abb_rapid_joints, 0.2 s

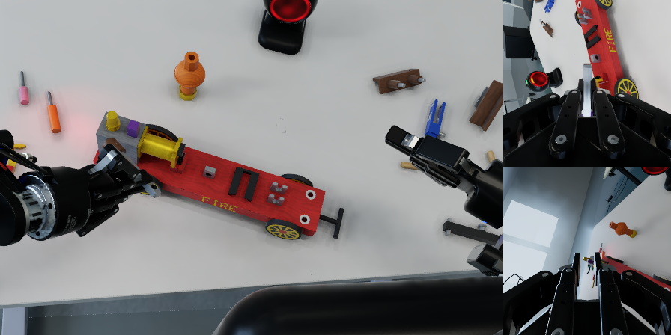R joints 53 -64 -18 118 135 25 -32, 328 -127 254, 64 75 -16, 21 -37 -91, 19. L joints -59 75 13 -112 17 -16 -7, 305 201 178, 43 -68 -60, -45 41 -79, 10. Camera 3 197 883, 41 -18 -89, -9 -98 16
T_ROB_R: MoveAbsJ [53.4,-63.6,-17.6,118.4,135.2,24.5,-31.9], vmax, fine, tool0;
T_ROB_R: g_MoveTo 19.1;
T_ROB_L: MoveAbsJ [-58.6,75.1,12.7,-112.2,17.0,-16.1,-6.9], vmax, fine, tool0;
T_ROB_L: g_MoveTo 10.3;

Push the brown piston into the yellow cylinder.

T_ROB_R: MoveAbsJ [46.3,-60.2,-11.8,117.6,142.3,14.3,-37.1], vmax, fine, tool0;
T_ROB_R: g_MoveTo 20.7;
T_ROB_L: MoveAbsJ [-55.1,69.5,12.8,-112.7,20.0,-11.5,-17.0], vmax, fine, tool0;
T_ROB_L: g_MoveTo 0.0;
